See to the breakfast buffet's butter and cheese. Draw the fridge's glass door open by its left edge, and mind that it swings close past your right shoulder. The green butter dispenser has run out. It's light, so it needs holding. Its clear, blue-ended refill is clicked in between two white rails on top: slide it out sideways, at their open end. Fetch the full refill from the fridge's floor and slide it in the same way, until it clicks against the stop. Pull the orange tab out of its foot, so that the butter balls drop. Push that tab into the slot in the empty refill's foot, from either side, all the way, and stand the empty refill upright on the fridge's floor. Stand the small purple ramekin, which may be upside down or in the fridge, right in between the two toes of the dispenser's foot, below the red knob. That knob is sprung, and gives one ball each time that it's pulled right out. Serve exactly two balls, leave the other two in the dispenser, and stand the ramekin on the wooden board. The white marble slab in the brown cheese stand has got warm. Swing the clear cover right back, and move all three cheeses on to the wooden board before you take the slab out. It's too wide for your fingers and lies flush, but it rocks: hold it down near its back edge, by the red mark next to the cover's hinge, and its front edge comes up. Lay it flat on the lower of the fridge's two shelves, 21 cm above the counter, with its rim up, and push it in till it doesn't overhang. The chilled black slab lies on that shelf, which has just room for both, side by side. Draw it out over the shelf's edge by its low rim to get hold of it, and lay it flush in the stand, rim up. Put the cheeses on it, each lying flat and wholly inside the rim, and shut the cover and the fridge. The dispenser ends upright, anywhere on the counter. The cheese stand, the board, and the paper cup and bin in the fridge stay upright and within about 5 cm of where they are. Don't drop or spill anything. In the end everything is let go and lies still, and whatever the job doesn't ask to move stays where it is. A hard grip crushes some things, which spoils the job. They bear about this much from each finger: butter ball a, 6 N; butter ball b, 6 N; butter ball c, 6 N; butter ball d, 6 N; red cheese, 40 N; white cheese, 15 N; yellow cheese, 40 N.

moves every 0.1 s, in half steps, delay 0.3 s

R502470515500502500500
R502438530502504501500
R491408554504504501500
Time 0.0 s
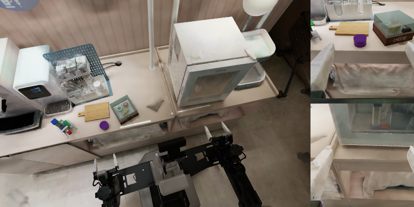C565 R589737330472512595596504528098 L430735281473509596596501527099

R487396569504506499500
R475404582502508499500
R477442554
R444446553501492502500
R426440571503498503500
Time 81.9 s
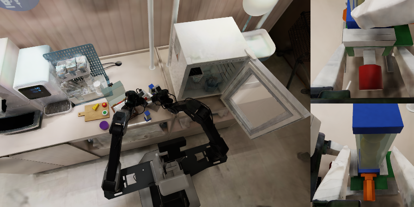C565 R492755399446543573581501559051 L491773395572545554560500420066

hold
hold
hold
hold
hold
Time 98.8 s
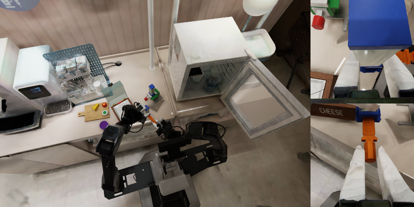C565 R498760342438546564572501569015 L486756358559558556568500427030

R488500513499500498490
R482500520
R478498525
R477500525
R477500525498502499490
R477500525
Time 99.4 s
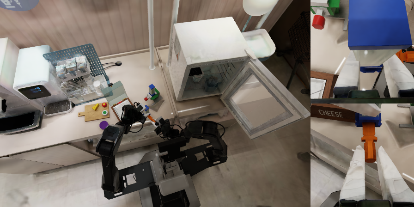C565 R495760344439547563572500569015 L486756358559558556569500427030

R481500522
R484500519
R490500512
R495500509 L505498497
R500502506 L507498496
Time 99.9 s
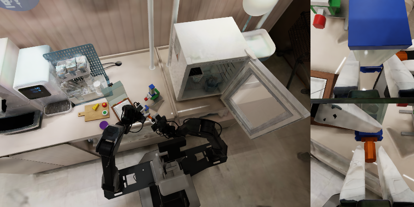C565 R490760349439548563572501569015 L486756358558559556569500428030

R500502506 L509498496
R500502506 L509498496
R500502506 L509498496
R500504506 L510498494
R500504506 L510498494
R501502504 L507500496
R499502504 L505500497
R499502502 L502500499501504498514
R500500500 L500500500
L498500501501502498524
L492502506501498502515
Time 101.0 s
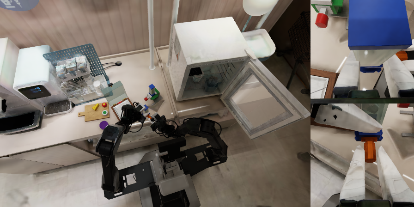C565 R490760349439548563572500569015 L485756359558558556569500428031

R498496499 L488504505501496504508
R496492499 L488506505
R496492499 L488506505
R498494499 L491504504
R499496502 L493504502
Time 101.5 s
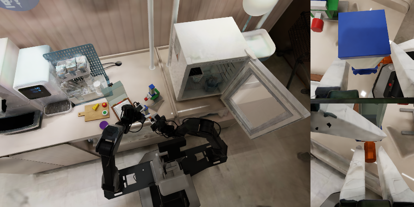C565 R490761349440550563572500569015 L487755358562557555567499425055

R499496502 L496504501
R498496499 L481482486
R498496499 L464462471
L456444465
L458444465
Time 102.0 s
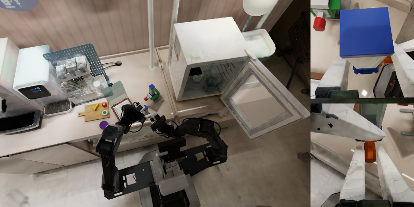C565 R490761350440549563573500569015 L486755358560558555567500426055

L470462475
L480474484
L490488491
L495498496
hold
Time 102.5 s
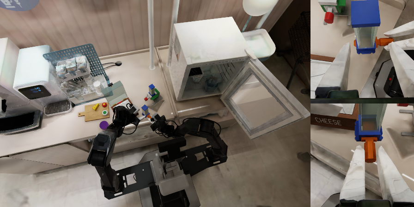C565 R490760350440549563573500569015 L477745351560557556568501426055

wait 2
R518500503499500498490
R536500506497500495490
R577500513496500493490
R613504521496500491490
R633504531496502491490
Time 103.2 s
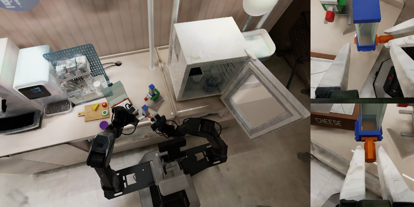C565 R491760350440549563572500569015 L476744350560558556568501427055

R635502536496502493490
R636504542498504493490
R634502548499504496490
R632502549497504497490
R633502552497506497490
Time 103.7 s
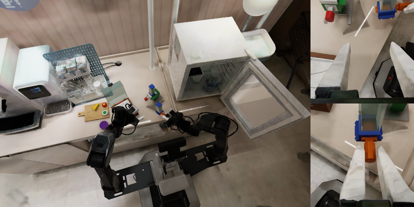C565 R517759356442554561571498570015 L476745350560558556568500427055

R633500553499506498490
R633504552499508498490
R633506552497508497490
R631504551496506499490
R627500560499508502490
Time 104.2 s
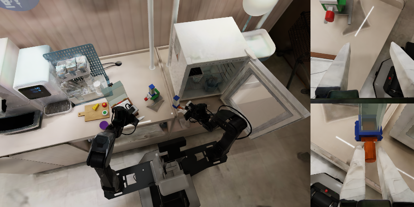C565 R547758367442555560571498570015 L476745350560558556568500427055

R624498570501508504490
R602506572500506506490
R583512573498508506490
R527518566
R483522560
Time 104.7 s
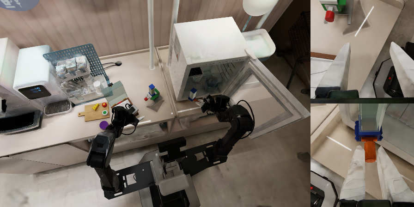C565 R575757381443553563573497569015 L476744350560558556568501427055

R450524554
R442526552
R445526547
R450526544
R468528524
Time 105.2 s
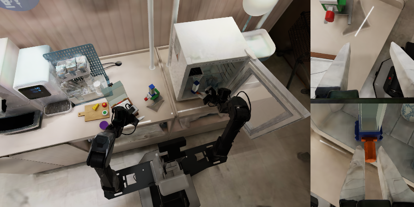C565 R579760396445553565576498565015 L476744350560558556568501427055

R485526508
R495530496
R497532495
R497524495
R497516495
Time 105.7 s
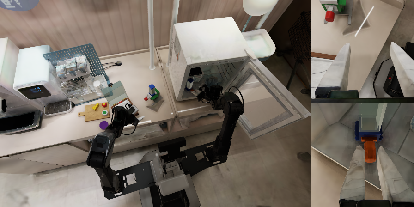C565 R571765405444552565575498566015 L476744350560558556568501427055

R497510495498498501514
R497508495499498502505
R497510495
R498512493
R500512494
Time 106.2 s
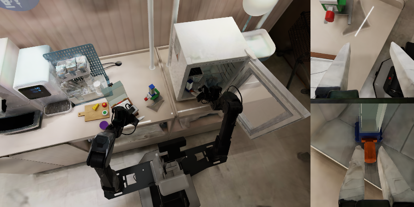C565 R571767405444552565575498566020 L476744350560558556568501427055

R500510494
R499506496
R501504498498500499514
R500500500498500499514
R499498502500500500509
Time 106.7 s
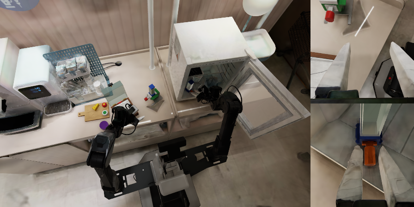C565 R570768405443551564574498567020 L476744350560558556568501427055

hold
hold
hold
hold
hold
